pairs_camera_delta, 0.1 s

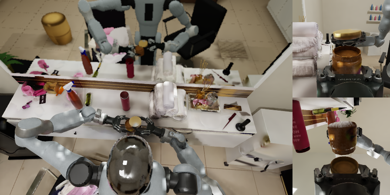R -69 153 1067, -91 -40 -9, -27 76 -59, 76. L -97 191 1138, 96 27 7, -19 82 -54, 75. Camera 1176, 2 -53 -85

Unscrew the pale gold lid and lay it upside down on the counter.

R: position x=+9 y=+3 z=+2 rotation rx=-1.6 ry=+2.3 rz=+5.8 grip=-42 | L: position x=-10 y=-8 z=+4 rotation rx=+0.6 ry=-2.8 rz=-3.5 grip=-41
